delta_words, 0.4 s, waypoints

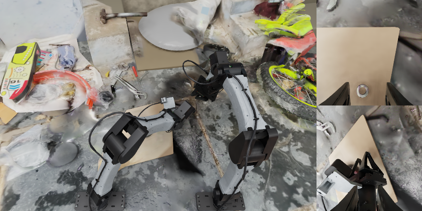R 179 672 522, -38 88 28, 81 46 -37, 21. L 65 845 534, -16 69 70, 96 -5 26, 39. Camera 907, 2 82 57, 100 -3 0

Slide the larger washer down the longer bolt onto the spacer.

R right 0 tipright 1 open 1 L left 4 down 16 near 4 tipnear 1 tipleft 2 open 1
